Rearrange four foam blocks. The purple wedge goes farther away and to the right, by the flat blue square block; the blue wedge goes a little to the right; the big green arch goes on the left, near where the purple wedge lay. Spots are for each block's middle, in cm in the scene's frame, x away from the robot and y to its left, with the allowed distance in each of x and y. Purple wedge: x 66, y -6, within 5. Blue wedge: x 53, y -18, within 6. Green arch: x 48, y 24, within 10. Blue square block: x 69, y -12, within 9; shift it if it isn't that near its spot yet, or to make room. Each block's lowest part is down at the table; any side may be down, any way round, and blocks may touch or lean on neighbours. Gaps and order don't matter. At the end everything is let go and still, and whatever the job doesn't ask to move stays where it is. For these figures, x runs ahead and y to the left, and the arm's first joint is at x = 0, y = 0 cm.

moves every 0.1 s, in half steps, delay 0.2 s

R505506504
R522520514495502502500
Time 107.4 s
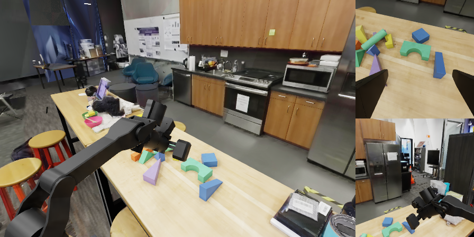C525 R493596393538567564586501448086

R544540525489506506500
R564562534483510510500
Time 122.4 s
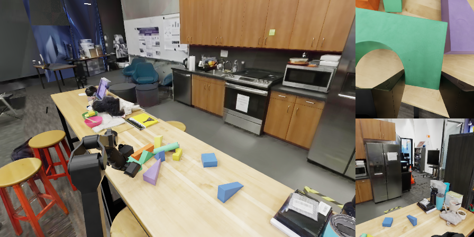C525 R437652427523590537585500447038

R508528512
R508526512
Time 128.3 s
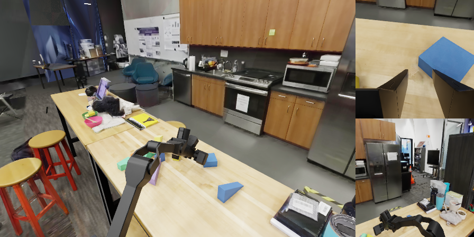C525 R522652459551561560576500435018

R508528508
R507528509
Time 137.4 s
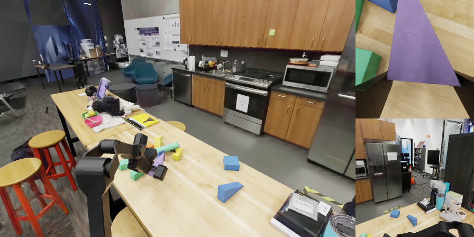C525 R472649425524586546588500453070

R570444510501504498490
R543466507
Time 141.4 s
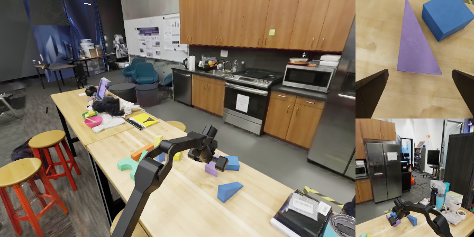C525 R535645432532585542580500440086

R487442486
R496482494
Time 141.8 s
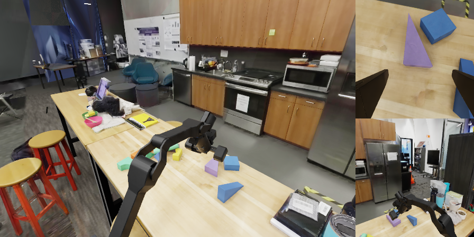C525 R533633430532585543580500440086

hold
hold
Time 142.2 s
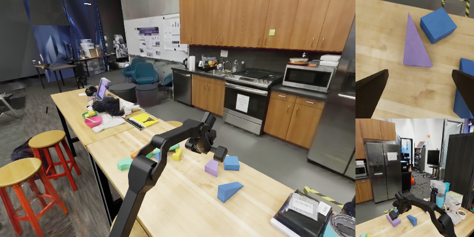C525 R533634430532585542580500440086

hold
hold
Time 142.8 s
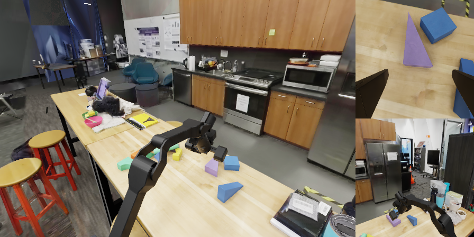C525 R533633430532585542580500440086

hold
hold
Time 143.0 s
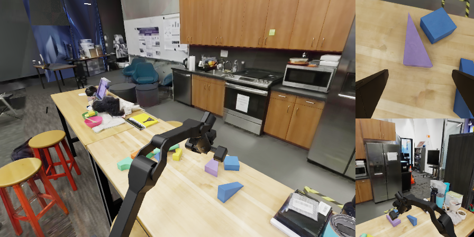C525 R533633430532585542580500440086

done
